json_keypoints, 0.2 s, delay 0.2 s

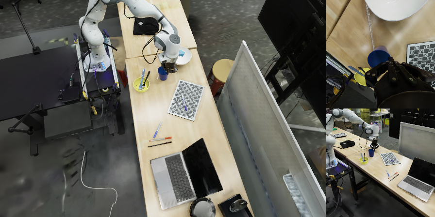R 346 456 83, -5 -9 -99, 71 70 -10, 4. Camera 1258 150 1371, -44 13 -89, 28 96 0
{"arm": {"points": [352.5, 466.4, 202.7, 337.9, 447.7, 84.4, 354.5, 464.2, 82.1]}}

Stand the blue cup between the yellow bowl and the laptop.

{"arm": {"points": [374.7, 450.6, 234.1, 360.1, 435.0, 115.6, 374.1, 449.1, 113.7]}}
